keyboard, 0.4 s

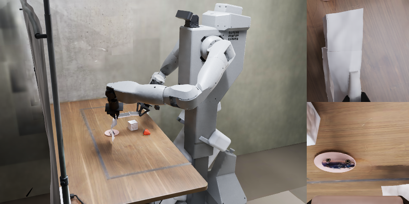R -93 750 1844, -50 85 -15, 27 -1 -96, 61. L -221 702 1654, 4 92 39, 100 -5 3, 9. Camera 901, 0 34 94, 100 0 0

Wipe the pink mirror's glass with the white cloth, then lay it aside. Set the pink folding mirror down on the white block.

R> a7 f1 w20 q3 x41 L> a2 f19 s39 e4 j2 x9
